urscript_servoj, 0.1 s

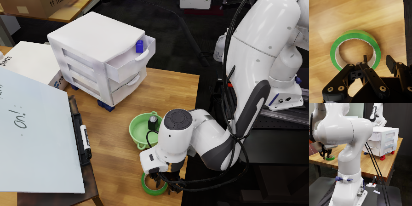R joints 45 40 -4 -112 16 160 -34, 484 418 24, 7 12 -99, -86 51 0, 45. Camera 516 707 789, 1 -67 -74, -100 -1 0
servoj([0.7911, 0.7006, -0.0719, -1.9517, 0.2739, 2.7898, -0.5848])
rq_move(125)

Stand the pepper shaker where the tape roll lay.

servoj([0.7920, 0.6954, -0.0727, -1.9587, 0.2726, 2.7862, -0.5867])
